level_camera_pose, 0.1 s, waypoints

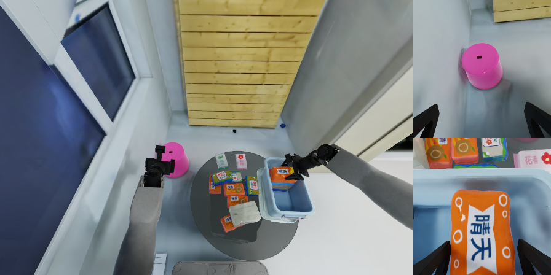R 391 763 381, -53 84 4, 6 -1 100, 70. L -235 741 434, -8 62 78, 99 15 -1, 89. Base. Camera 942, -1 78 62, 100 1 0
R598691345447584504506499600070 L441685359492562578599515499089 B500500500

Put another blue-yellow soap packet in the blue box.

R598690346446584505507498600071 L441685358492563578599515499089
